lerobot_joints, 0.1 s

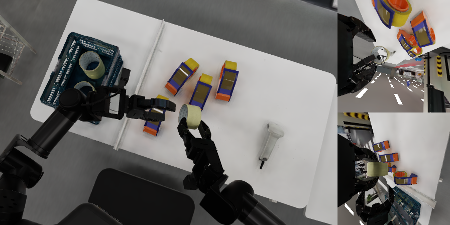R joints -42 -68 78 -131 86 1 40, 424 -116 217, 68 38 -62, -19 92 35, 50. L joints -21 25 -26 -83 135 53 33, 432 -44 227, 19 -92 -35, 26 -30 92, 95. Camera 235 -78 1293, 18 4 -98, 30 -96 1
{"right_j1.pos": -42.3, "right_j2.pos": -67.6, "right_j3.pos": 78.1, "right_j4.pos": -131.0, "right_j5.pos": 85.6, "right_j6.pos": 0.5, "right_j7.pos": 39.7, "right_grip.pos": 50, "left_j1.pos": -21.3, "left_j2.pos": 24.9, "left_j3.pos": -25.8, "left_j4.pos": -83.3, "left_j5.pos": 135.1, "left_j6.pos": 53.3, "left_j7.pos": 33.2, "left_grip.pos": 96}

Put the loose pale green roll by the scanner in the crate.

{"right_j1.pos": -42.3, "right_j2.pos": -67.7, "right_j3.pos": 78.0, "right_j4.pos": -130.9, "right_j5.pos": 85.7, "right_j6.pos": 0.8, "right_j7.pos": 39.7, "right_grip.pos": 9, "left_j1.pos": -21.1, "left_j2.pos": 24.9, "left_j3.pos": -25.8, "left_j4.pos": -83.3, "left_j5.pos": 135.1, "left_j6.pos": 53.3, "left_j7.pos": 33.0, "left_grip.pos": 96}
